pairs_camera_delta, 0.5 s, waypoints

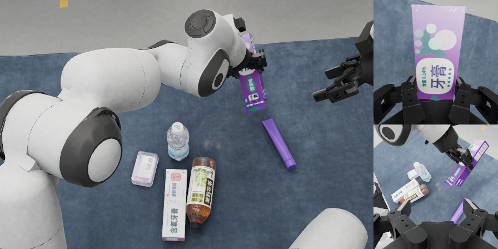R 297 -85 973, -63 23 74, 51 -59 63, 85. L 169 -143 1208, 43 20 88, 89 -24 -39, 51. Camera 1195, 0 -46 -89

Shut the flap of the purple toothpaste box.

R: position x=-127 y=+9 z=+12 rotation rx=+3.5 ry=+1.1 rz=+4.0 | L: position x=-54 y=+2 z=-52 rotation rx=-11.4 ry=+24.0 rz=+4.1 grip=-1
